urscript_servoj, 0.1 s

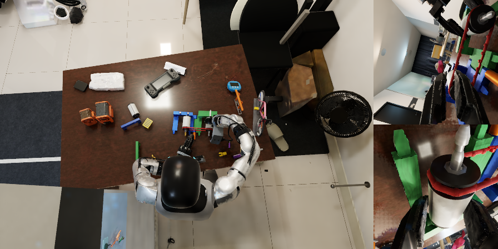R joints -81 -49 81 34 -44 -45 19, 352 -116 49, 28 34 -89, 9 92 38, 40. L joints -45 28 -95 -14 0 59 65, 264 -21 73, 91 -41 6, -2 -20 -98, 13. Camera 1 -12 1078, 31 2 -95, 1 -100 -1
servoj([-1.4199, -0.8603, 1.4142, 0.5851, -0.7593, -0.7919, 0.3368]) # right
rq_move(126) # right
servoj([-0.7787, 0.4924, -1.6611, -0.2389, -0.0073, 1.0255, 1.1284]) # left
rq_move(212) # left

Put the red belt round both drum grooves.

servoj([-1.4199, -0.8595, 1.4142, 0.5893, -0.7594, -0.7950, 0.3334]) # right
rq_move(162) # right
servoj([-0.7775, 0.4924, -1.6612, -0.2394, -0.0069, 1.0255, 1.1291]) # left
